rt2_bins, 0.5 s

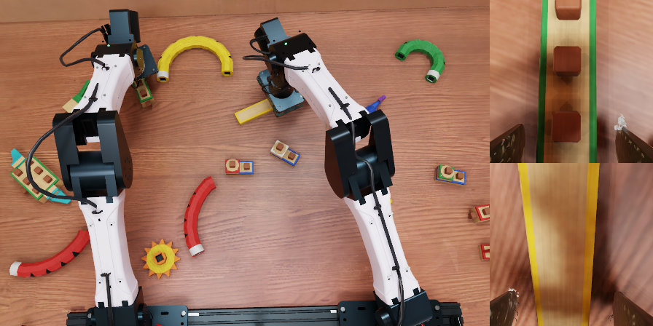R 498 -51 18, 14 5 -99, -90 -41 -15, 61. L 593 296 27, 47 19 -86, 38 -92 1, 58. Camera 19 24 908, 34 1 -94, -2 -100 -1

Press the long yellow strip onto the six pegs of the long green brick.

0 127 127 127 127 127 129 85 128 128 128 128 128 128 96
